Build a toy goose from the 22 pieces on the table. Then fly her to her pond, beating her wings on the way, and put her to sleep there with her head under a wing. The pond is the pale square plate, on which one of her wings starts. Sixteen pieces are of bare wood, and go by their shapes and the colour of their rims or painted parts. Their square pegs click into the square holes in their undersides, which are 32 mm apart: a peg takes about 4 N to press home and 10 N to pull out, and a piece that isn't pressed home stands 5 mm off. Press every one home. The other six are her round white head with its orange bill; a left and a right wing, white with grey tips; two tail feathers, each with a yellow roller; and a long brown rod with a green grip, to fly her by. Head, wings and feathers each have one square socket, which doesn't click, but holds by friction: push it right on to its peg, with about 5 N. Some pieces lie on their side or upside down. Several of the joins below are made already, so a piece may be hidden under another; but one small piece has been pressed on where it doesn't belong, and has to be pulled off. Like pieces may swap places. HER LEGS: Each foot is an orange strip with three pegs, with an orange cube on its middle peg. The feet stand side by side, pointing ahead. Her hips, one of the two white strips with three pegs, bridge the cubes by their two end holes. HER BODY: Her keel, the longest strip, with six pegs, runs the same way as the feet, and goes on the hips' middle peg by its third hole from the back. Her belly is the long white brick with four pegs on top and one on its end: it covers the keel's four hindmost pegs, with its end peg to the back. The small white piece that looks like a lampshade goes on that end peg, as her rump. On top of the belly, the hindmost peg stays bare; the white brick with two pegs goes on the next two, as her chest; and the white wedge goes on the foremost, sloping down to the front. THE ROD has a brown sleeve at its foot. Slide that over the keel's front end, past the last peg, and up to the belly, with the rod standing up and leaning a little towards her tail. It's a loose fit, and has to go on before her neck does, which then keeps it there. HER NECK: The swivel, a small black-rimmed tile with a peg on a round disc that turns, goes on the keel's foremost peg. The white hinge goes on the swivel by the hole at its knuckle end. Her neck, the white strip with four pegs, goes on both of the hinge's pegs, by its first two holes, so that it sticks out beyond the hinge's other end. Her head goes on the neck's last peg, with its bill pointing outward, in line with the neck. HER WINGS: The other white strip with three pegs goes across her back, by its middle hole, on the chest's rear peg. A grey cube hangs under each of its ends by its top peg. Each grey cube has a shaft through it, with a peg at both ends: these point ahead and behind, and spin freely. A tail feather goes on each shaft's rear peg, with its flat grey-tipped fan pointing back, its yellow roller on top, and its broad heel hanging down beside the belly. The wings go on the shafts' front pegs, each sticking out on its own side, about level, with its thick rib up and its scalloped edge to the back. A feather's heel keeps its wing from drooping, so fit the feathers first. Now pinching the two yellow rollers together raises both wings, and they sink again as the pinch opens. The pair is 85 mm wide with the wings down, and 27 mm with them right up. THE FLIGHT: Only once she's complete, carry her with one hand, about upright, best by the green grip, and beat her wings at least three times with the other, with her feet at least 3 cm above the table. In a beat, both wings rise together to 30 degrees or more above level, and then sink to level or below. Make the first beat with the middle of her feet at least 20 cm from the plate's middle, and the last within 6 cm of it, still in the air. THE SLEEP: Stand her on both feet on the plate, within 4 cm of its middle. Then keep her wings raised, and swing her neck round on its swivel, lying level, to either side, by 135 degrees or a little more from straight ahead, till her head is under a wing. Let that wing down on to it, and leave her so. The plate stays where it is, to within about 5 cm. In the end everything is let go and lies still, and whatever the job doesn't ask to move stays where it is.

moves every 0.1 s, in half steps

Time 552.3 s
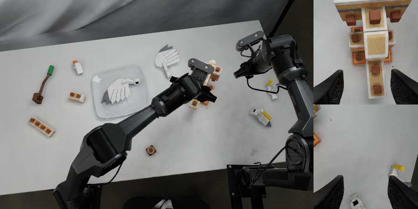C566 R573659348516593533591473531051 L526671336522587543587503450052

R499500490500506504500 L504502504
R497500492 L500502504
R495500491 L498502504
R495500491 L498504504
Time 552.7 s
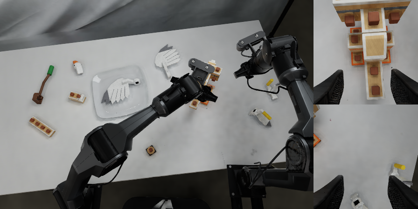C566 R573659348516593533592474529051 L526671336522587543587502451052

R497500494 L498504504
R496500496 L498502504
L498502504
hold
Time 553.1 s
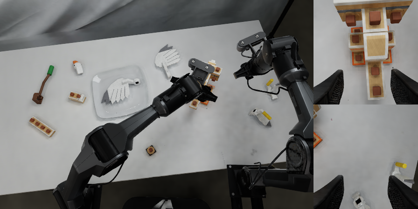C566 R573659347515593533593475528051 L526671337521587544587503451052

R509502495499512508500 L517510508500494496500
R519506492500526516500 L535522514499486490500
R527508489500538522500 L529520509499488490500
R529510489499542524500 L516514502499494494500
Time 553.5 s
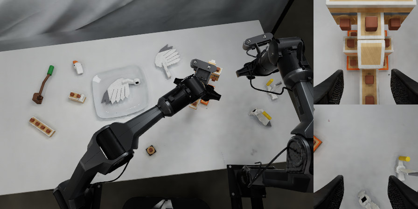C566 R576660346512594531597483515051 L529674338522587544590500456052

R529510489499544524500 L506502501
R527508489499544524500 L506496503
R528510487499544524500 L506496503
R526510487499542524500 L506496503
